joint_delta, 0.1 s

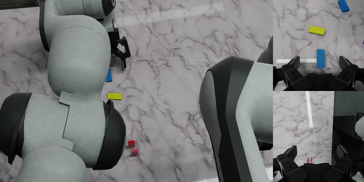R joints -28 -45 24 -154 18 109 29, 318 -223 302, -3 1 -100, -100 2 3, 85. L joints -22 67 18 -53 -24 87 128, 623 50 23, -52 -3 -85, -5 100 -1, 85. Camera 111 25 945, 42 -5 -91, -12 -99 0

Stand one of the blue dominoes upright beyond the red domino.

R500500500500500500500500 L496504505507504498495500
